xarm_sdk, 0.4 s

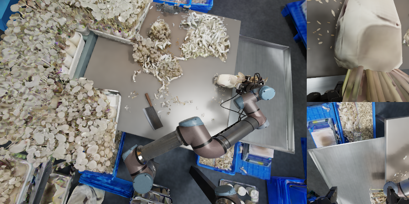R 370 -358 428, 49 -1 -87, 0 100 -1, 87. L 887 -120 54, 48 9 -87, 85 19 49, 66. Camera 334 371 1026, 16 8 -98, 38 -92 -1
right.set_servo_cartesian([370.2, -358.2, 428.1, -179.2, 29.4, -179.7])
right.set_gripper_position(845)
left.set_servo_cartesian([887.2, -120.4, 54.1, 150.6, 0.9, 101.9])
left.set_gripper_position(642)

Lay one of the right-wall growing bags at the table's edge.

left.set_servo_cartesian([887.3, -121.7, 38.8, 150.1, 0.9, 102.4])
left.set_gripper_position(850)
